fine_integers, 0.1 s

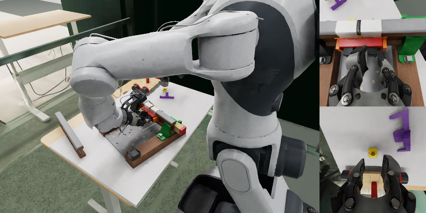R 463 -278 50, -1 1 -100, -12 99 1, 36. L 328 96 94, -21 -83 -52, -97 26 -2, 20. Camera -114 660 698, 44 -67 -60, -83 -55 0
46280,-27813,5044,1862,-31251,-148,3634,32756,9564,9393,13409,-17647,7768,1977

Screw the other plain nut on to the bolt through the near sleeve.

46529,-28039,5094,1903,-31328,-86,3700,32753,9575,9394,13408,-17651,7765,0
